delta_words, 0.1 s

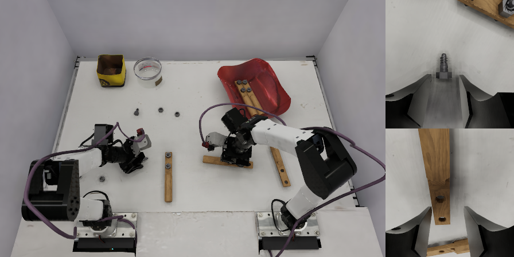R 183 942 395, -15 99 4, 15 -2 99, 47. L -204 959 397, 63 72 30, 45 -1 -89, 42. Camera 978, 0 87 49, 100 0 0

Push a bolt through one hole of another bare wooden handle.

R right 5 down 13 near 10 tipnear 2 tipright 2 open 1 L up 1 away 2 tipaway 0 open 1
